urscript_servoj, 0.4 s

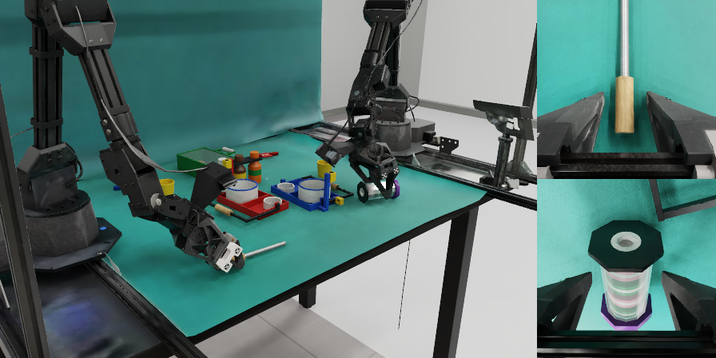R joints 27 17 26 15 59 39, -187 -203 28, -10 -27 -96, 94 -35 0, 61. L joints -69 13 58 -87 -42 28, -214 240 14, -2 -73 -69, -100 3 0, 36. Camera -876 703 463, 72 -60 -35, -64 -77 0
servoj([0.4667, 0.2910, 0.4597, 0.2590, 1.0337, 0.6770]) # right
rq_move(18) # right
servoj([-1.2102, 0.2213, 1.0073, -1.5265, -0.7387, 0.4808]) # left
rq_move(116) # left

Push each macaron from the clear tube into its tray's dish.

servoj([0.4652, 0.2929, 0.4589, 0.2613, 1.0347, 0.6728]) # right
rq_move(144) # right
servoj([-1.2074, 0.2206, 1.0095, -1.5235, -0.7386, 0.4798]) # left
rq_move(236) # left
